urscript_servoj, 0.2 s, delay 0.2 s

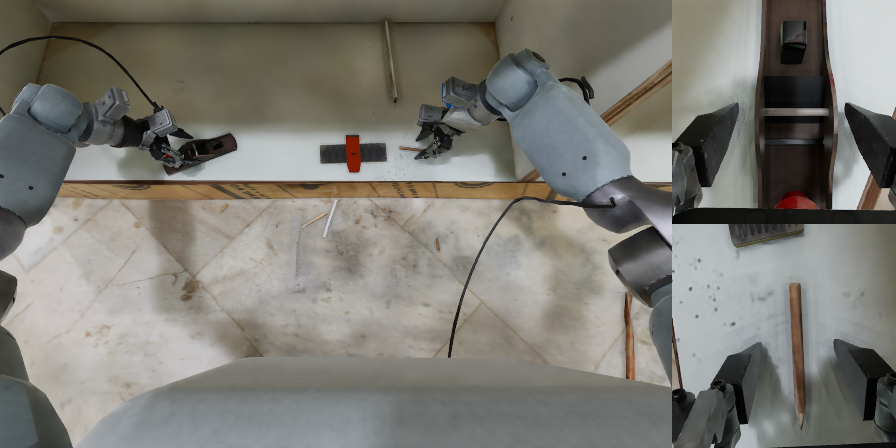R joints -24 62 -15 56 -15 -15 -67, 537 -169 119, 5 37 -93, 99 -13 1, 49. L joints 26 -44 14 -44 -8 -3 64, 528 381 135, 21 -49 -85, -92 -40 0, 69. Camera 114 36 927, 27 0 -96, 0 -100 0
servoj([-0.4272, 1.0904, -0.2666, 0.9821, -0.2660, -0.2584, -1.1668]) # right
rq_move(131) # right
servoj([0.4531, -0.7616, 0.2442, -0.7650, -0.1342, -0.0508, 1.1179]) # left
rq_move(81) # left

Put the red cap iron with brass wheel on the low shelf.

servoj([-0.4395, 1.0677, -0.2610, 1.0349, -0.2619, -0.2855, -1.1788]) # right
rq_move(128) # right
servoj([0.4561, -0.7482, 0.2412, -0.7797, -0.1379, -0.0413, 1.1305]) # left
rq_move(79) # left
